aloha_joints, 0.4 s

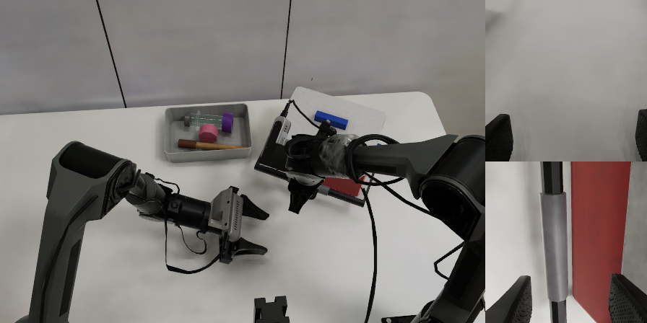R joints 42 101 -56 -39 45 8, 321 -157 113, 42 -21 -88, 76 -45 47, 44. L joints -28 133 -56 79 -61 -19, 246 -53 36, -16 -89 -42, -98 18 1, 71. Camera -211 34 919, 58 -6 -81, -10 -99 0
[-0.497, 2.325, -0.983, 1.382, -1.057, -0.335, 0.71, 0.734, 1.755, -0.984, -0.686, 0.790, 0.148, 0.44]

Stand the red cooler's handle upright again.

[-0.497, 2.325, -0.983, 1.382, -1.057, -0.335, 0.72, 0.774, 1.817, -0.967, -0.783, 0.787, 0.267, 0.44]
